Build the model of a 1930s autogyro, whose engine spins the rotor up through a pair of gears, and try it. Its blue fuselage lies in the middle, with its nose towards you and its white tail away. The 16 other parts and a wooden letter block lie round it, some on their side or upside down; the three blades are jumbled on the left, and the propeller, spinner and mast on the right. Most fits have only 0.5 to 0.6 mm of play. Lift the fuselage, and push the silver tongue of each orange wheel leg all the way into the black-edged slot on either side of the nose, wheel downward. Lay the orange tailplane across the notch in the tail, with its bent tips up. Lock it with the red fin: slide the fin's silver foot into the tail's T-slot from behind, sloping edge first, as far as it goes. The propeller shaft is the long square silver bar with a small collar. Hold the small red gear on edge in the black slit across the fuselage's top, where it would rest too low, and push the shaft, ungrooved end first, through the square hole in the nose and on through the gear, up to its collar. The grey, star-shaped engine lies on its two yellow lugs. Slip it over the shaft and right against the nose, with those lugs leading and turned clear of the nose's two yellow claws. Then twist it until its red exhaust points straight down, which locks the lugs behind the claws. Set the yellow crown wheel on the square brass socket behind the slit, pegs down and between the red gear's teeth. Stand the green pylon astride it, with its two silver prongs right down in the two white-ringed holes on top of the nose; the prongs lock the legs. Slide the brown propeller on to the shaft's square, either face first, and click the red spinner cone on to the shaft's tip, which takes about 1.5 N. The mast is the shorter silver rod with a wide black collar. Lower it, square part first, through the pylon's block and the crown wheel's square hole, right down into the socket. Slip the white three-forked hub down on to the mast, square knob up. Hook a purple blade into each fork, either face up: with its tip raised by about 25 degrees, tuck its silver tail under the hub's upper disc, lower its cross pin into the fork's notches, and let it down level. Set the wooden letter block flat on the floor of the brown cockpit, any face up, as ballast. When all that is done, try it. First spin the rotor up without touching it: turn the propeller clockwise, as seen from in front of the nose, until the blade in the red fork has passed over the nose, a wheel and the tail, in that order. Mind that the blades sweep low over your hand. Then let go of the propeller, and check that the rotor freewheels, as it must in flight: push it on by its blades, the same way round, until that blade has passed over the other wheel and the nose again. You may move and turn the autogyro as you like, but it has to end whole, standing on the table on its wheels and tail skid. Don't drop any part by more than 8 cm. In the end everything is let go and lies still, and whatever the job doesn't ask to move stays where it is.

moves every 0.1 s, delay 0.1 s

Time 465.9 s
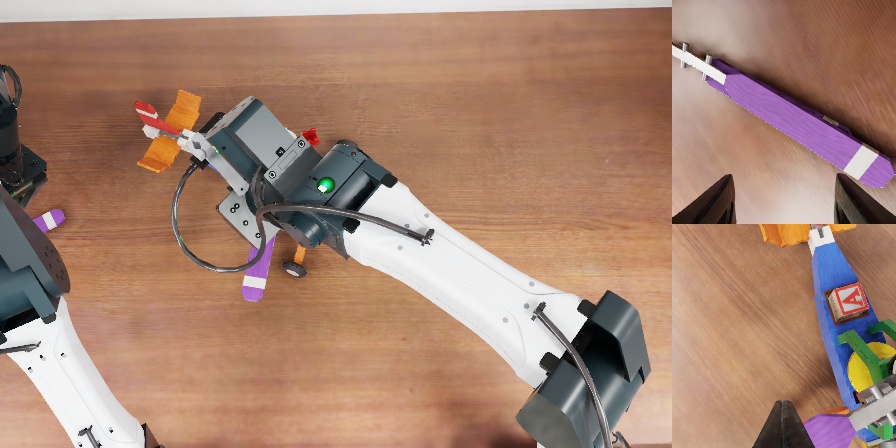C569 R472673325456583536564501577000 L382710332467590470542542580049

L498496498506475518500
L498496498507475518500
L498496497507475518500
L498496496507475518500
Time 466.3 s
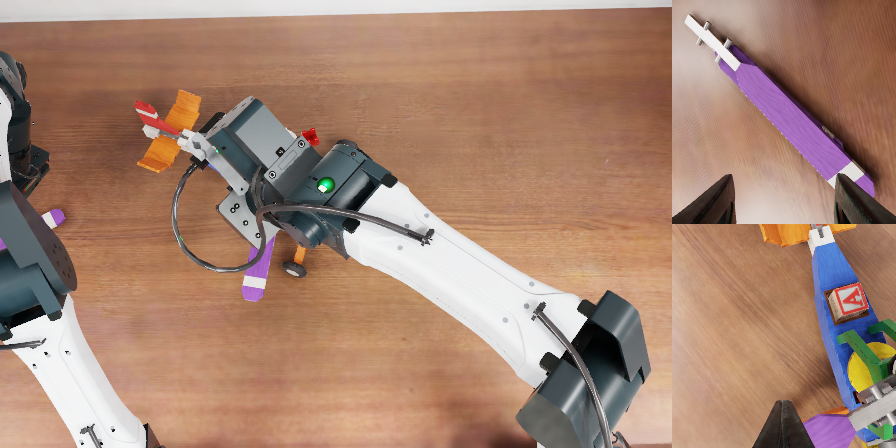C569 R472673325456583536564501577000 L383709333462587469517539590049

L498496496507476518500
L499497495507476518500
L499497495507476518500
L499498495508477518500
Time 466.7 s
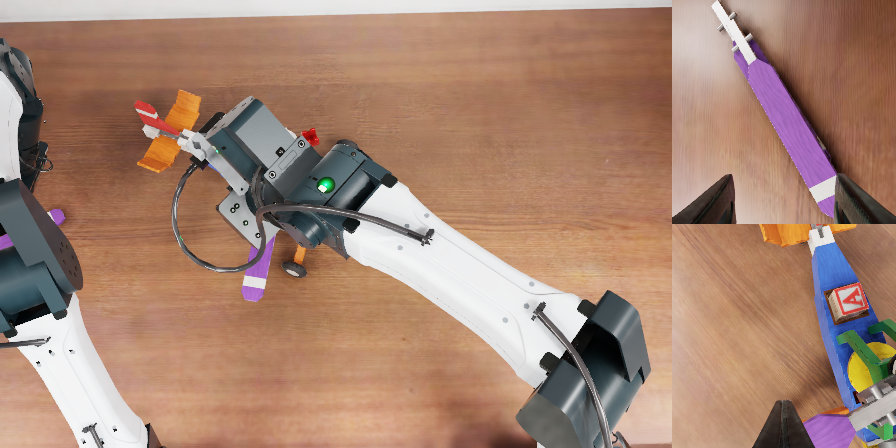C569 R472673325456583536564501577000 L383708334458585468493533594049

L499498495508477519500
L499498495509478519500
L499499495509478519500
L499500493509478518500
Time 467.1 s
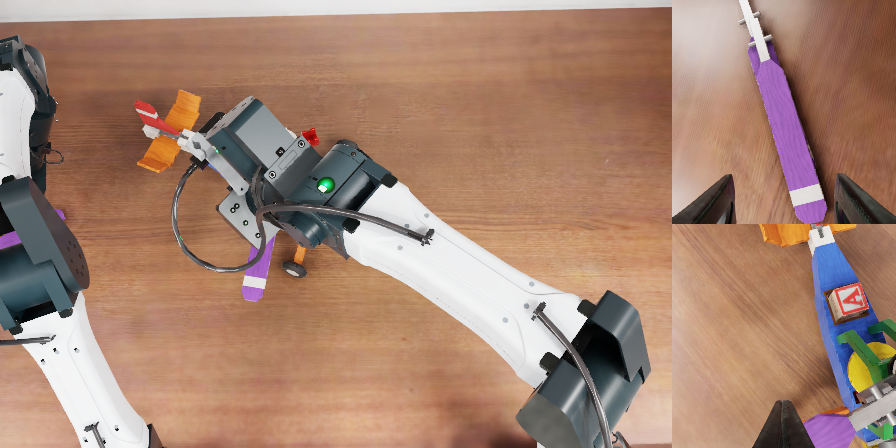C569 R472673325456583536564501577000 L384707335452582467469520593049

L499500493509479518500
L496505490506484515500
L494508489503489511500
L492509488500493508500
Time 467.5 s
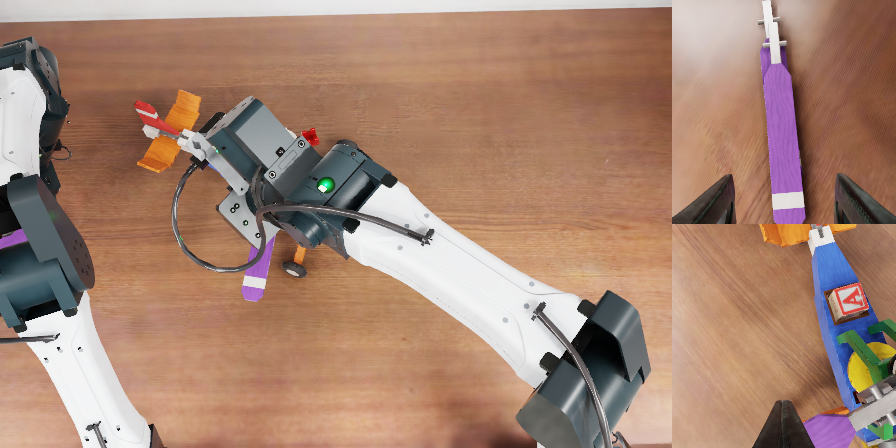C569 R472673325456583536564501577000 L385707334448578466451506587049

L491506489499495507500
L490506489499496506500
L490507489499497505500
L490507487498497505500
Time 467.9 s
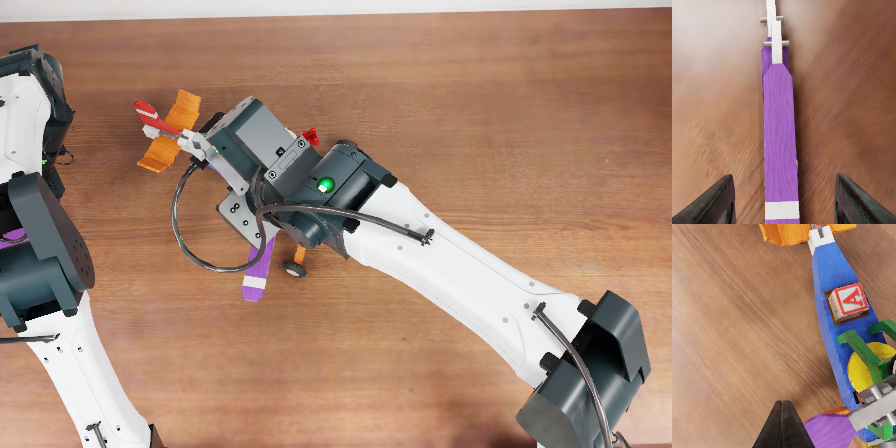C569 R472673325456583536564501577000 L384710334447577466447501585049

L491503487498497504500
L492500488498498504500
L493498490498498504500
L494497490498498504500
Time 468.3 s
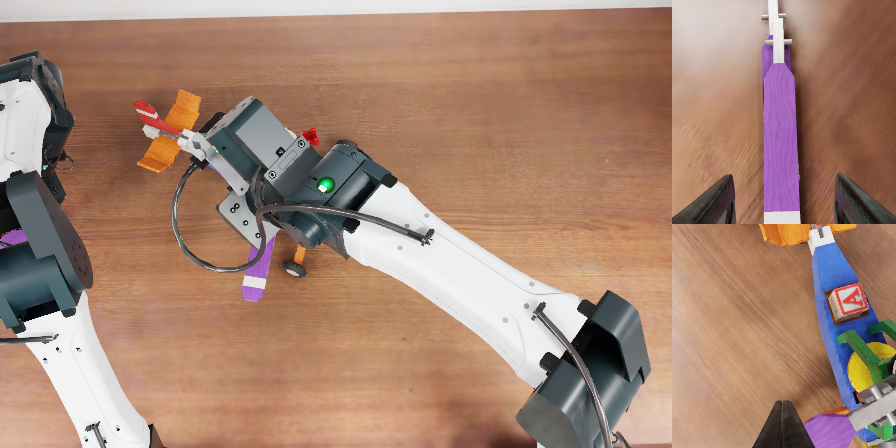C569 R472673325456583536564501577000 L383712333447577465447501584049

L493496491498498504500
L493496492499498504500
L494496493499499503500
L496496495
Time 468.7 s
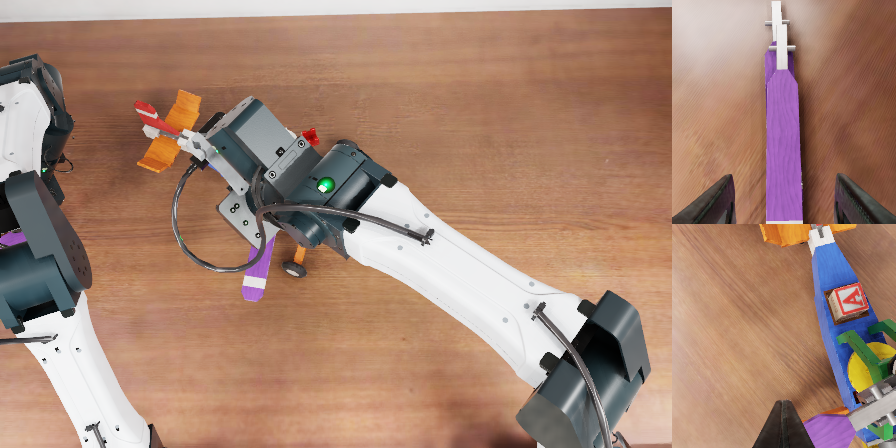C569 R472673325456583536564501577000 L382712331446575463445502584049

L498495498
L499494500
L500495501
L500495501
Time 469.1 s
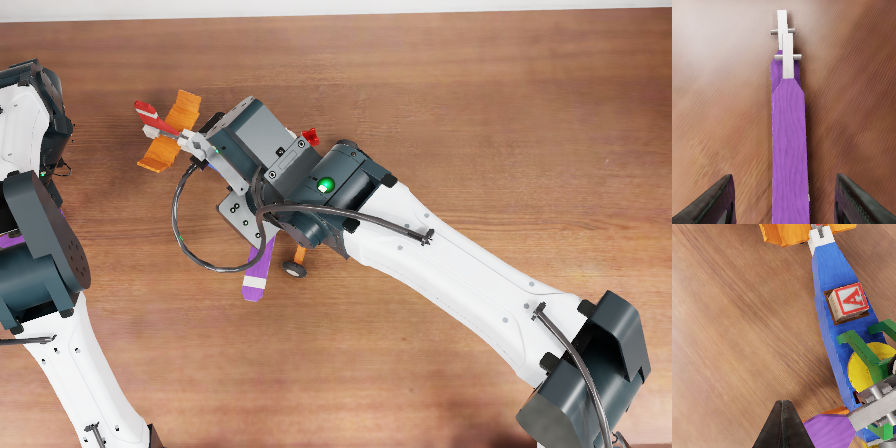C569 R472673325456583536564501577000 L381712330445574462445502584049

L500497501
hold
hold
hold
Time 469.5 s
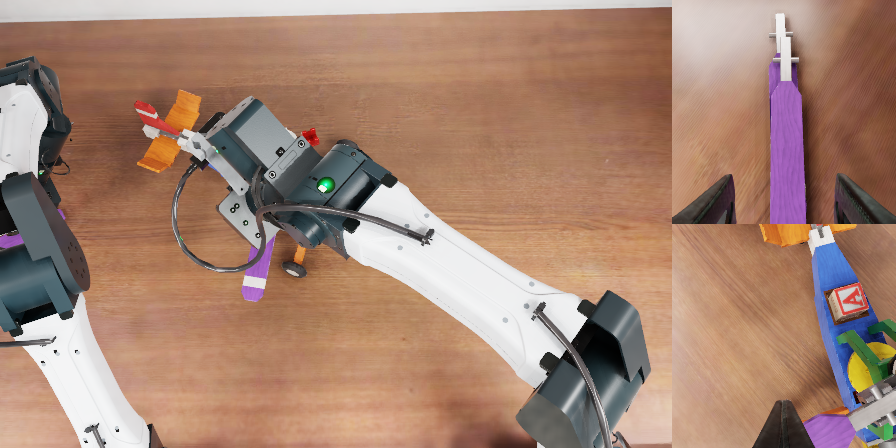C569 R472673325456583536564501577000 L381711331444575463445501584049

R500510501 L494508497
R500519501 L487516493
R504531498 L482522488
R509540494497501496500 L481523485497501498500
R518530491498501496500 L482522486497502498500
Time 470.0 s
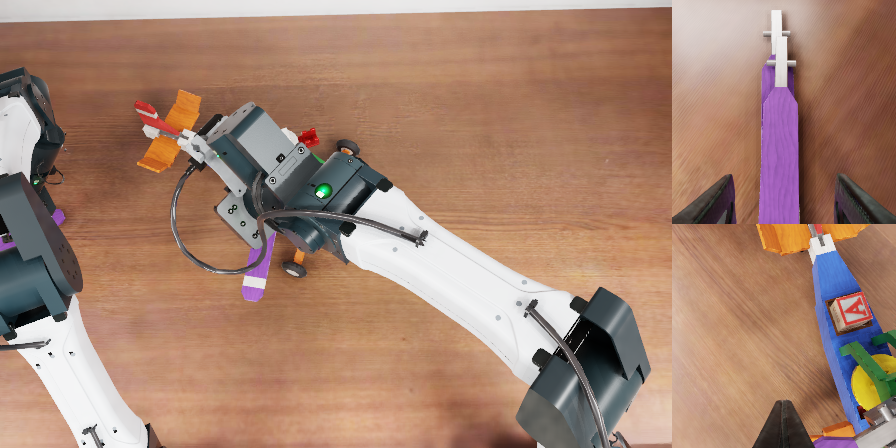C569 R471677326454581537564501577000 L377716329445575464443497582049

R527518488498502497500 L483522487496503498500
R536506488499503498500 L486519489496503498500
R542505489499505498500 L488517491496503498500
R544503497499507499500 L491516492496503498500
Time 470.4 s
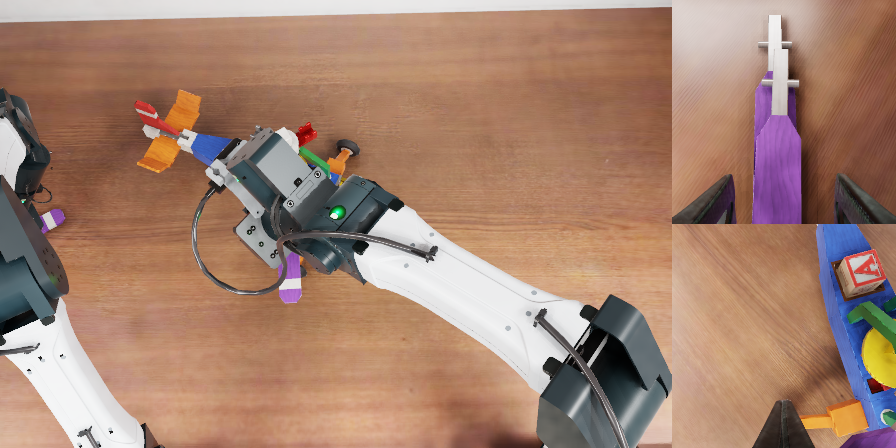C569 R477683322456582536564501577000 L371722326445576465443496582049

R546503502499508499500 L492517492495503498500
R545503508500509499500 L496514493495503498500
R543503510500510499500 L498512494495503498500
R541504515499510499500 L501511495495503498500
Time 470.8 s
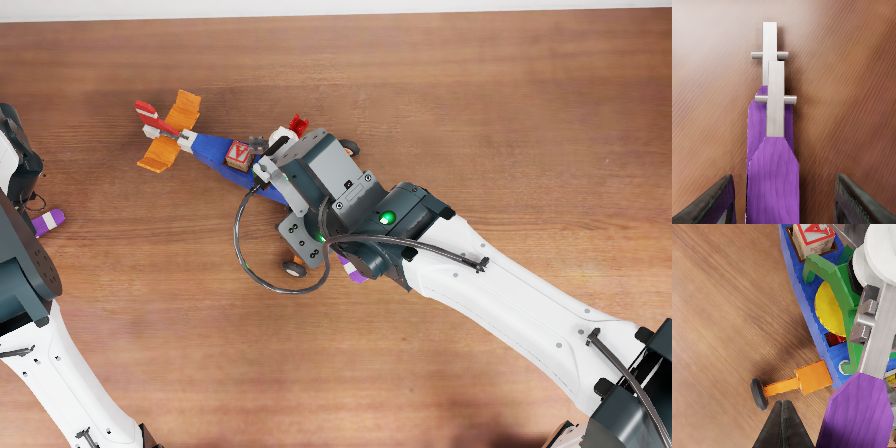C569 R490682324460582540571501570000 L368725324445576465444497583049

R539504518499511499500 L501509497496502498500
R536504522499511499500 L501508497496502498500
R533504523499510499500 L501508498497502499500
R526504522499509499500 L501508498497501499460
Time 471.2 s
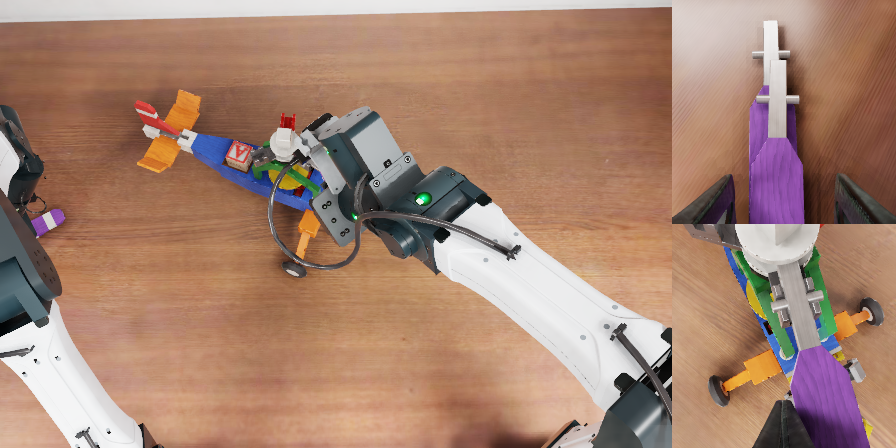C569 R501682332464582545579501562000 L368725324444576465445498583049

R519504520499507499500 L501508497497501499460
R512503519499505499500 L501507498497500499472
R510505519499505499500 L501507498498500499476
R509507518498505499500 L500507499499500499476
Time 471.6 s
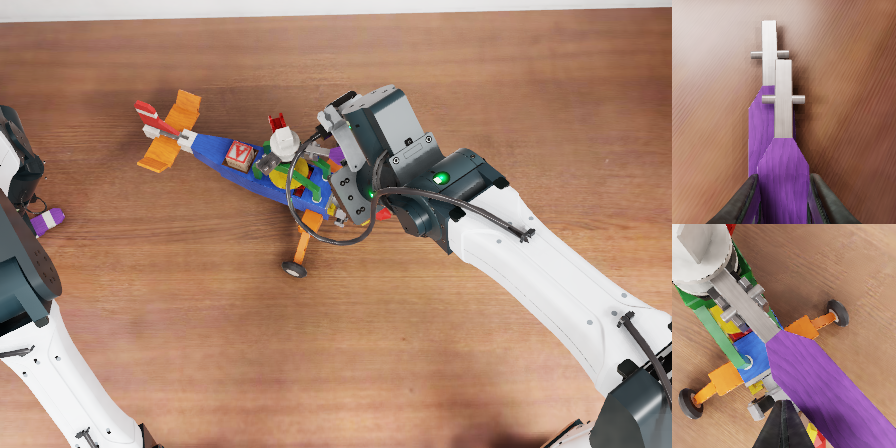C569 R504681338467581547582501557000 L368725324444575465445498584025

R509507518498504499500 L501507499499500499476
R508498515498504498500 L501506498
R508491511498503498500 L501506498
R506489507 L501506499
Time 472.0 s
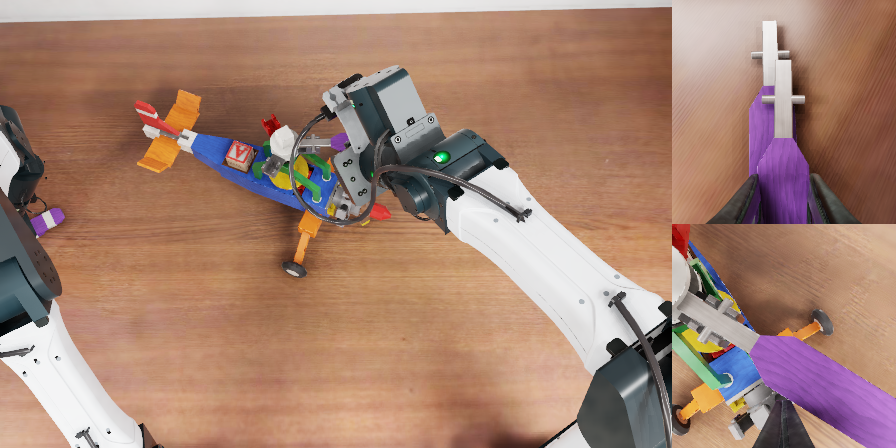C569 R505680342468582548584501554000 L368725324444575465445498584025

R506491506 L501506499
R506496503498502498500 L501506499
R506498502498502498500 L501506499
R507499502498502498500 L501506499
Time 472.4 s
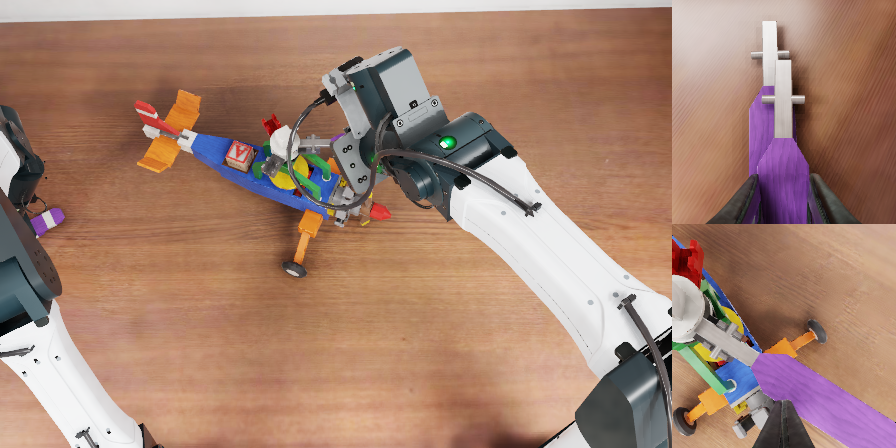C569 R505674344468581549584501554000 L368725324444575465446498584025

R507500502497502498500 L501506499
R506499502498502498500 L501506499
R506499503498502498500 L501506499
R506502502497502498500 L501506499
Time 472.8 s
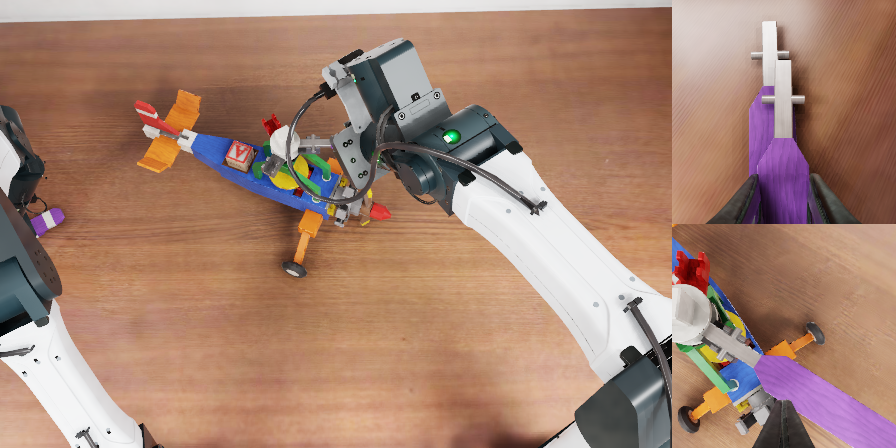C569 R505671344468581549584501554000 L368725324444575465446498584025

R506505502498502498500 L501506499
R506508502498502498500 L501506499
R506509502497502498500 L501506499
R506509502497502498500 L501506499
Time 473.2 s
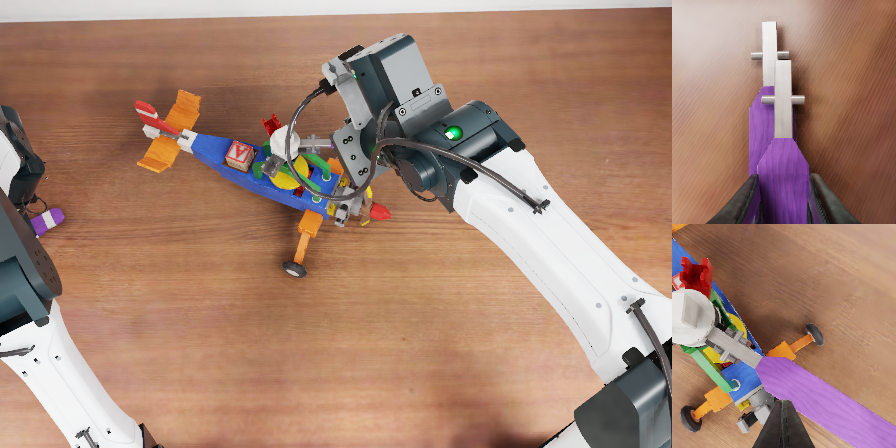C569 R505670344468581549584501554000 L368725324444575465446498584025

R506509502497502498500 L501506499
R506507501498501498500 L501506499
R504504501 L501506499
R502502500 L501506499
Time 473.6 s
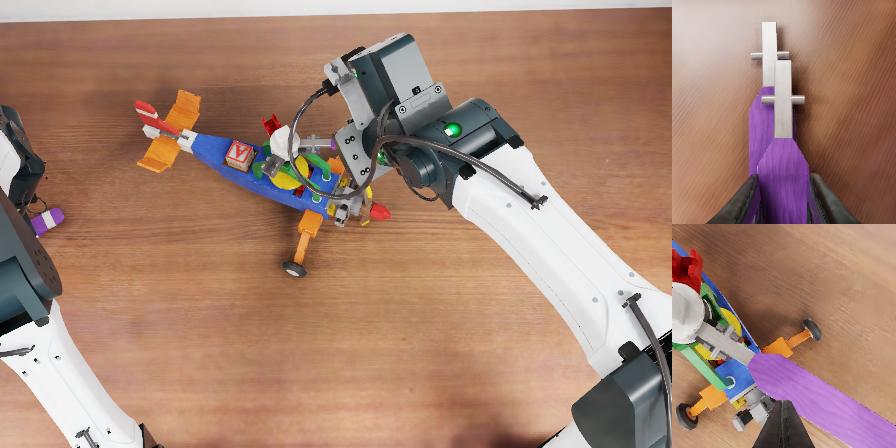C569 R506671344469582548585501553000 L368725324444575465446499584025

R502502500 L501506499
R501502500 L501506499
L501506499
L501506499
L501506499
R513497493500503500500 L501500499
R526492487500505500500 L501494499
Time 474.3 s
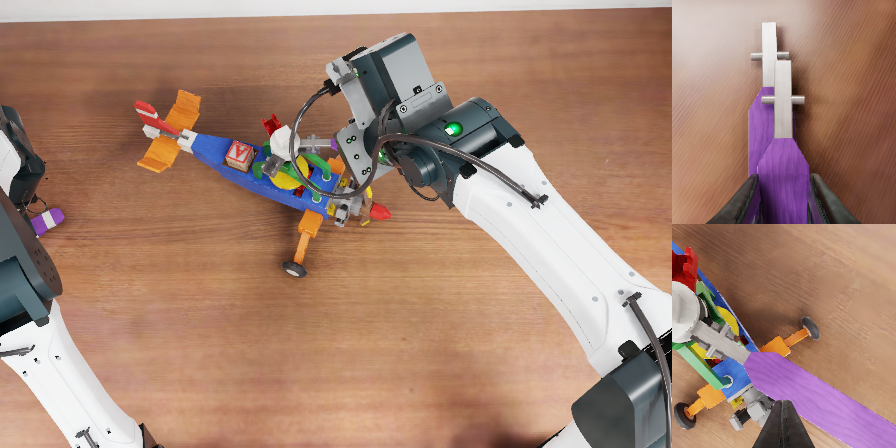C569 R507672344470582548585500553000 L368725324444575465446499584025

R528491485500506500500 L501492500
R531481482502507501500 L501487501501500500490
R533478479503507502500 L501481503
R530484481502506502500 L500480504
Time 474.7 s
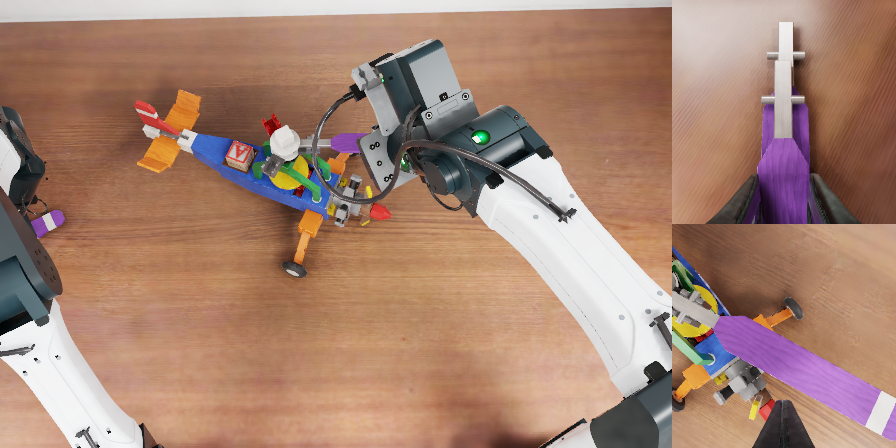C569 R515671341474584548588500548000 L368725323445575463446501584025

R531484481502507502500 L507474506502507501490
R533486479501507501500 L514468509503513500490
R528488481500506501500 L515467507502513500490
R517489488502504502500 L522462509502517499490
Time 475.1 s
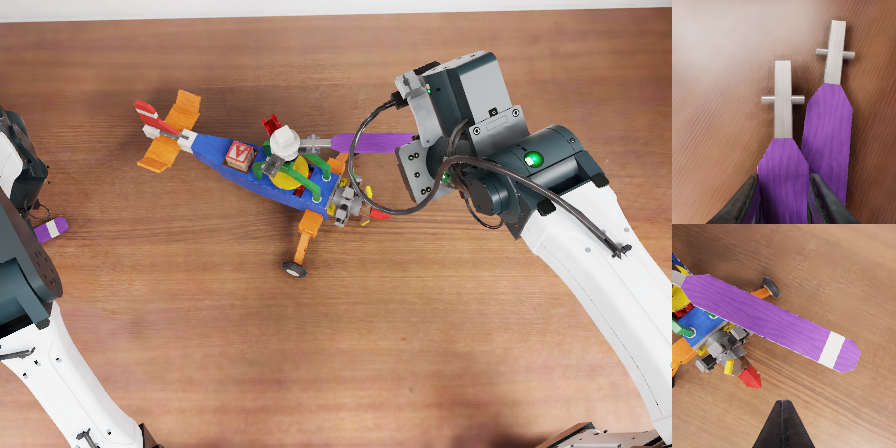C569 R527666335478583550591500541000 L371724320444574463452508587025

R506494493 L527460512503521499490
R503499494 L532457510502524498490
R502499494 L535457511502526497490
R502498495 L535459510501527496490
